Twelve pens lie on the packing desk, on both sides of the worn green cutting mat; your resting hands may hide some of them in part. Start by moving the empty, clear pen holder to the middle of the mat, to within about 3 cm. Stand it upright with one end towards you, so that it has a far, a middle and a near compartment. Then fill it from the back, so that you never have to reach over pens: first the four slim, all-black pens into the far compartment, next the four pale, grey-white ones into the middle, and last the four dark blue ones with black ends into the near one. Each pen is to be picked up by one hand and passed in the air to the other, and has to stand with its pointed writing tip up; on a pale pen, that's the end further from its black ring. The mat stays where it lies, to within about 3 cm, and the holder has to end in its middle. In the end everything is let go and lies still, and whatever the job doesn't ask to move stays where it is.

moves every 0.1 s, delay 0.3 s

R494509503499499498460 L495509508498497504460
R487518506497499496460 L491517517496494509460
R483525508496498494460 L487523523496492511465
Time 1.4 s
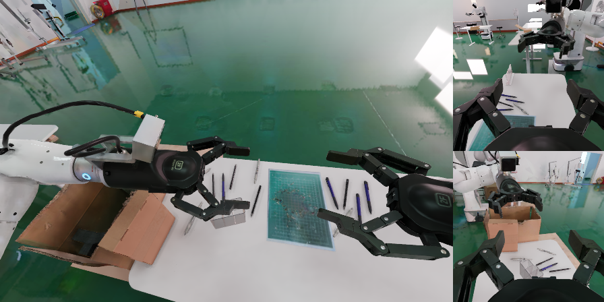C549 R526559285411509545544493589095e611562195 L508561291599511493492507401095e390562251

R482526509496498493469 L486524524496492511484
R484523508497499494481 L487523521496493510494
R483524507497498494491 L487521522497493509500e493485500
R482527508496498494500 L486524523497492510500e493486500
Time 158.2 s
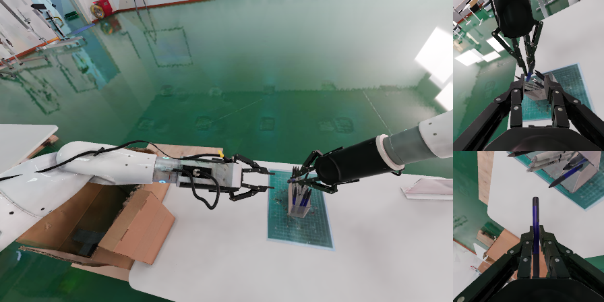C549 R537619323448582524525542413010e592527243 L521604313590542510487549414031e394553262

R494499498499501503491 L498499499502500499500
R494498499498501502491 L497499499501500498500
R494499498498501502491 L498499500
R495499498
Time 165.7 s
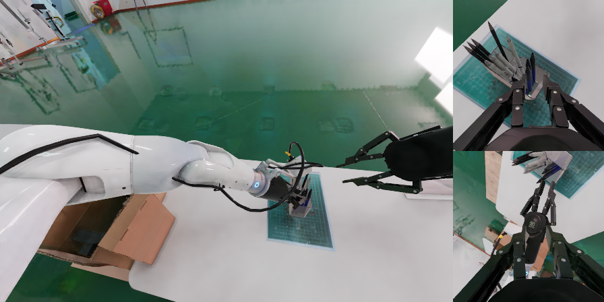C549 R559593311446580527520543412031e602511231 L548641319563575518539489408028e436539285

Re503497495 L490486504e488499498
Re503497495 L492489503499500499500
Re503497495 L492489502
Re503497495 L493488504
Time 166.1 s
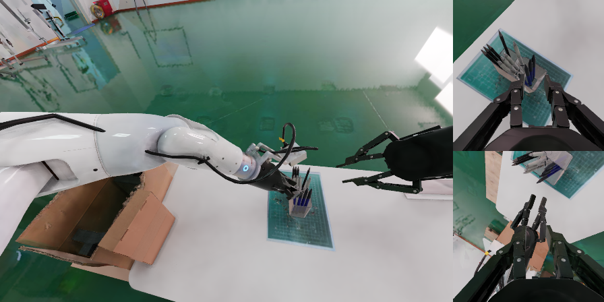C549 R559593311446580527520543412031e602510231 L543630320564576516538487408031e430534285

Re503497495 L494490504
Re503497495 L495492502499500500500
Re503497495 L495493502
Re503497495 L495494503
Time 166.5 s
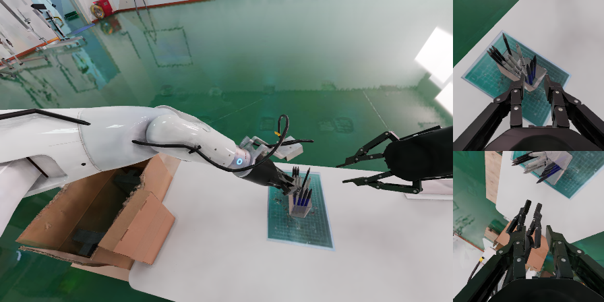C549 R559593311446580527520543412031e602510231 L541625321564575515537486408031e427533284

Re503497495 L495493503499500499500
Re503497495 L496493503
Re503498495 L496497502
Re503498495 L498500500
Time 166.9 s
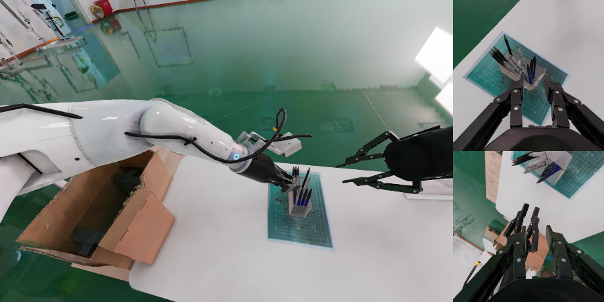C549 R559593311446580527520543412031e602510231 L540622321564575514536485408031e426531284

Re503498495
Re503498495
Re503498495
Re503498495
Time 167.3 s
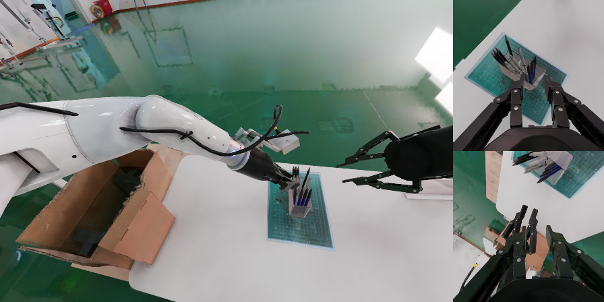C549 R559593311446580527520543412031e602510231 L539621322565575513536485408031e425531284

Re503498495
Re503498495
Re503498495
Re503498495
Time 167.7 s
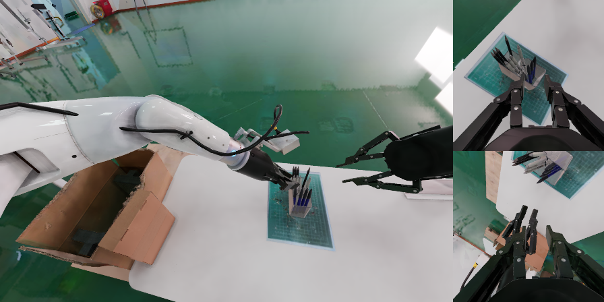C549 R559593311446580527520543412031e602510231 L539621322565575513536484408031e425531284

Re503498495
Re503498495
Re504498495
Re504498495
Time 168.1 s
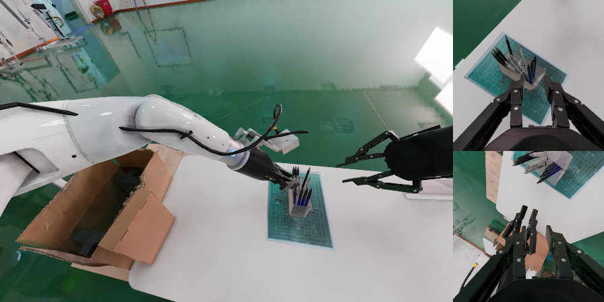C549 R559593311446580527520543412031e602509231 L539621322565575513537484408031e425531284

Re504498495
Re504498495
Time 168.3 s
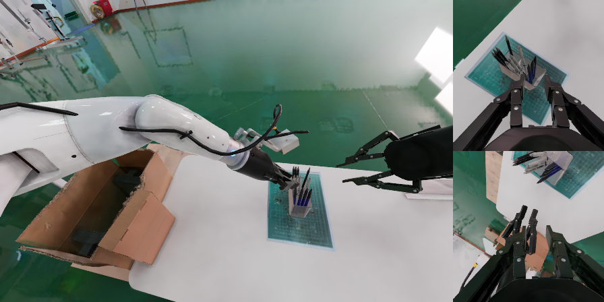C549 R559593311446580527520543412031e602509231 L539621322565575513537484408031e425531284

done
